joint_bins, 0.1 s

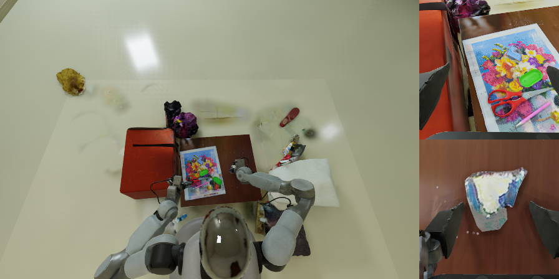R joints 5 50 -76 87 114 -14 42, 524 -174 12, 42 4 -91, 10 -100 0, 65. L joints 82 -40 -19 -137 -59 32 -39, 413 209 244, 80 -12 -59, -16 -99 0, 92. Camera 67 44 1445, 44 -1 -90, -1 -100 1

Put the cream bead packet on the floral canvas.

128 128 128 127 128 128 128 184 128 128 128 128 128 128 128 255
